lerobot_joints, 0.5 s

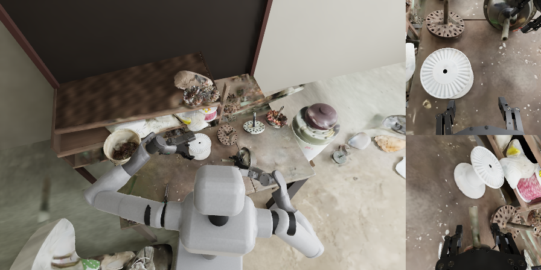R joints -13 40 -11 -130 -21 13 45, 363 -74 136, 54 66 -51, 76 -13 64, 47. L joints -41 72 39 -123 -52 56 -35, 387 147 195, 32 -56 -76, -89 -45 -4, 68. Camera -192 46 1324, 52 3 -85, 7 -100 1
{"right_j1.pos": -13.0, "right_j2.pos": 40.1, "right_j3.pos": -11.4, "right_j4.pos": -130.3, "right_j5.pos": -21.0, "right_j6.pos": 13.4, "right_j7.pos": 44.9, "right_grip.pos": 64, "left_j1.pos": -41.3, "left_j2.pos": 71.6, "left_j3.pos": 39.3, "left_j4.pos": -122.8, "left_j5.pos": -52.4, "left_j6.pos": 55.6, "left_j7.pos": -34.5, "left_grip.pos": 95}

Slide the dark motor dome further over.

{"right_j1.pos": -2.6, "right_j2.pos": 44.5, "right_j3.pos": -2.0, "right_j4.pos": -115.0, "right_j5.pos": 6.0, "right_j6.pos": -1.0, "right_j7.pos": 63.9, "right_grip.pos": 81, "left_j1.pos": -64.8, "left_j2.pos": 55.1, "left_j3.pos": 60.3, "left_j4.pos": -117.9, "left_j5.pos": -44.8, "left_j6.pos": 68.2, "left_j7.pos": -40.6, "left_grip.pos": 95}
